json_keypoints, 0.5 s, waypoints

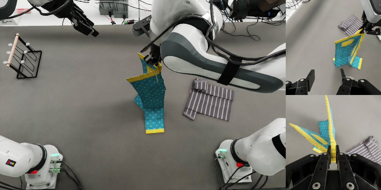R 332 -82 449, 10 1 -99, 55 -83 4, 12. L 400 156 569, 11 -49 -86, -91 -40 11, 53. Camera -66 -7 1043, 39 -2 -92, -3 -100 1
{"right": {"points": [319.6, -84.1, 568.8, 323.0, -69.1, 448.7, 340.5, -95.7, 450.2]}, "left": {"points": [386.9, 214.8, 672.8, 366.2, 141.4, 573.2, 432.8, 170.5, 564.8]}}

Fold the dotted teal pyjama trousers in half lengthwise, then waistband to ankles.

{"right": {"points": [359.4, -91.6, 637.7, 369.9, -95.4, 517.8, 384.4, -109.1, 521.2]}, "left": {"points": [363.8, 188.8, 671.8, 343.9, 111.1, 575.4, 413.2, 132.7, 571.1]}}
